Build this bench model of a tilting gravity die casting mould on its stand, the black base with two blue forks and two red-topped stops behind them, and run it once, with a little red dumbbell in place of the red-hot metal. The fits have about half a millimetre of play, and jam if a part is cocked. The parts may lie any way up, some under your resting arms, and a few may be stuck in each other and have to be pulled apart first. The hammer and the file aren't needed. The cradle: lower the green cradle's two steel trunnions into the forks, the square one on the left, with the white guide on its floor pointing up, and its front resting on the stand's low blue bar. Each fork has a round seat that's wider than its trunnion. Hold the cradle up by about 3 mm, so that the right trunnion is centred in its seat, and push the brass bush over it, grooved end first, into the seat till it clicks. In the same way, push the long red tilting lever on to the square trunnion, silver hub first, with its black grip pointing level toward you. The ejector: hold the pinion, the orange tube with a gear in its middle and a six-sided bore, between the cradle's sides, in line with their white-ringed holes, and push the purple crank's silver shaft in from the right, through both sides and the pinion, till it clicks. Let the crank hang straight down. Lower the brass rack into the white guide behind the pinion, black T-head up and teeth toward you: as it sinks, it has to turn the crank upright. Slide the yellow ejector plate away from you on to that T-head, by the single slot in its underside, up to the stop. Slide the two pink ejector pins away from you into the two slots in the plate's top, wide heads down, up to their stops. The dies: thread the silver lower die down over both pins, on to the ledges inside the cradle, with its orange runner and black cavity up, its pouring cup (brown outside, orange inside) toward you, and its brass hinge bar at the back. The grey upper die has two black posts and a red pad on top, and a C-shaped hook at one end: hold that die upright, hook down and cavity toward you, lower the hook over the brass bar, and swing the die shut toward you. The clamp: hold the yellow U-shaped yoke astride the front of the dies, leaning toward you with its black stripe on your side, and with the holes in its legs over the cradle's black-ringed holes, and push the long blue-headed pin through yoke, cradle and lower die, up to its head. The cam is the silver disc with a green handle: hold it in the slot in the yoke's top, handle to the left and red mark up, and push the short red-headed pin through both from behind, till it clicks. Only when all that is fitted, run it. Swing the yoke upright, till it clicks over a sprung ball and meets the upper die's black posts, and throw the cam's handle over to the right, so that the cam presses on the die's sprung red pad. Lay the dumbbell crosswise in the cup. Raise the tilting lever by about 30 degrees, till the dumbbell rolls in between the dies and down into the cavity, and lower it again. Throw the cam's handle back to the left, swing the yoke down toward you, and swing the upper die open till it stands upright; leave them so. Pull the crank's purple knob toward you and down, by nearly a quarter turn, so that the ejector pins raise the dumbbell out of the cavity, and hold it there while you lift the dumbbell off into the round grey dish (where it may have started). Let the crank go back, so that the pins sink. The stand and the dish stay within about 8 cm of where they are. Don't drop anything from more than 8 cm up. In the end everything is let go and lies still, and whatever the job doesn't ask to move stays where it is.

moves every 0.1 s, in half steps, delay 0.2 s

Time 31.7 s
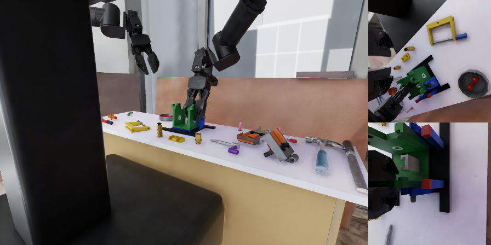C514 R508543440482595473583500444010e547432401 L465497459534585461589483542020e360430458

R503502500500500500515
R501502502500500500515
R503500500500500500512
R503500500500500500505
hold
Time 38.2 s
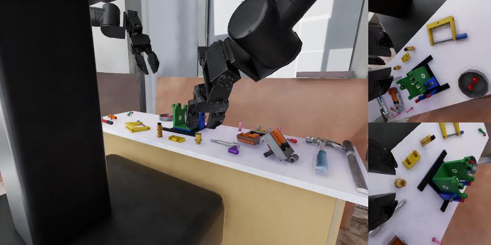C514 R513539397492570571599500511035e562425332 L465497459534585461589483542020e360430458

R498514504
R497514503
R500514503500502500500
R498512504
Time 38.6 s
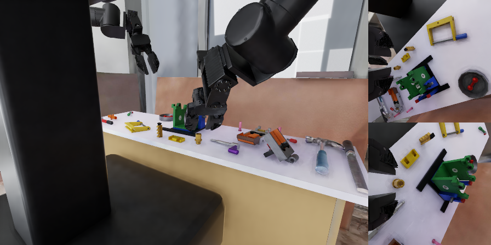C514 R512542399492570571599500511035e561427333 L465497459534585461589483542020e360430458

R498514504
R498514504500502500500
R498510501
R498510501
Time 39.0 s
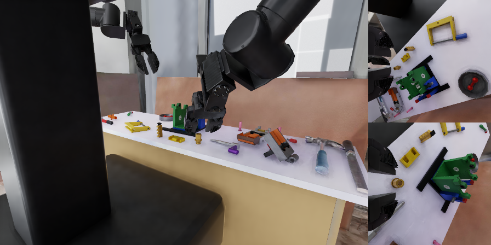C514 R512544400493569572600500510035e560429334 L465497459534585461589483542020e360430458

R498510504
R498510507
R498512507
R498512507
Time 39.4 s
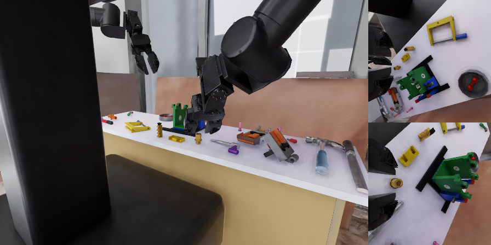C514 R512546402493569572600500509035e559431335 L465497459534585461589483542020e360430458

R498512507
R500514506
R500514506
R497512505
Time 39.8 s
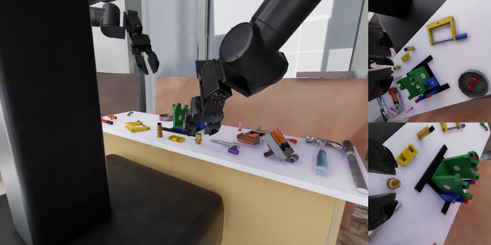C514 R512548404493569572600501509035e558433337 L465497459534585461589483542020e360430458

R497512505
R498512504
R498510501
R499506498
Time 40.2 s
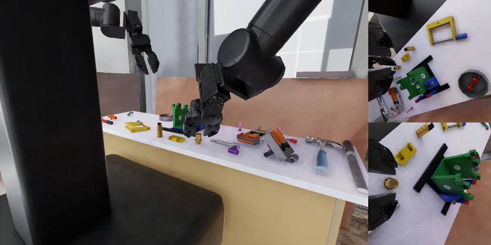C514 R512549406493569572600501509035e557434338 L465497459534585461589483542020e360430458

R497504497
R499504496
R499504496
R499504496
hold
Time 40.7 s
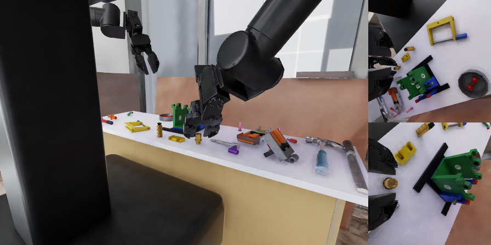C514 R512550406493569572600500509035e557435338 L465497459534585461589483542020e360430458

hold
hold
R500500500501502502465
R500500500501502502465
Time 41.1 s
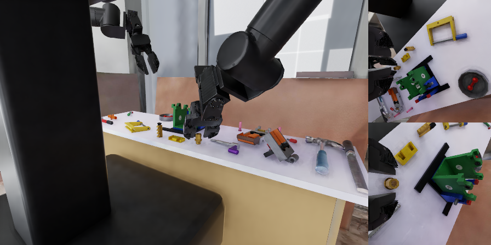C514 R512551406493569572600500509035e557435338 L465497459534585461589483542020e360430458

R500500500500500500475
R500498500500500500482
R500498500500500500481
R500500500500500500481
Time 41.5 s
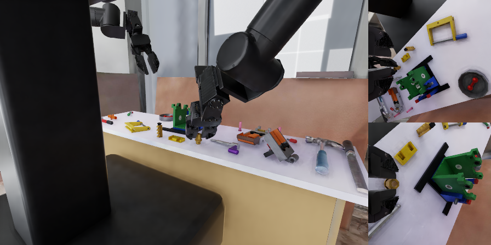C514 R511551406493569572600501509019e557434338 L465497459534585461589483542020e360430458

R500454500
R502410499
R500430506
R494474508
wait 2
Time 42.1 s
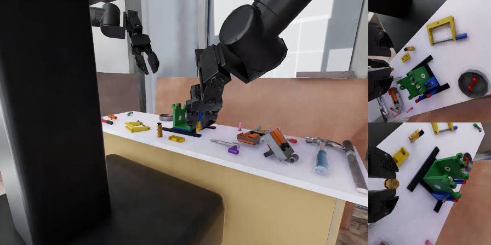C514 R511539405493569572600501509019e562427335 L465497459534585461589483542020e360430458

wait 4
R506500510498508513490 L515508490510512497500
R511502519495516525490 L529518478519526494500
R518500527498520528490 L537522469520530493500
R518500527498520528490 L535524473522530495500
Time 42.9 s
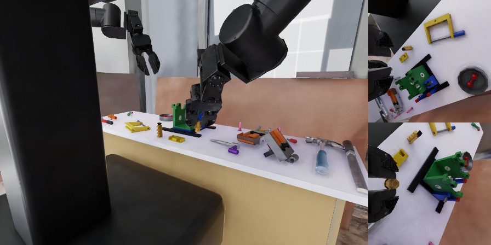C514 R511540406491570571600508505019e562427335 L467498458533587464591480536020e362432458

R516502525496520529490 L534524471522530495500
R515502524496520529490 L536522472523530493500e534520513
R516500525498520528490 L536522472523530493500e534518513
R518500527498520528490 L536522472522530495500
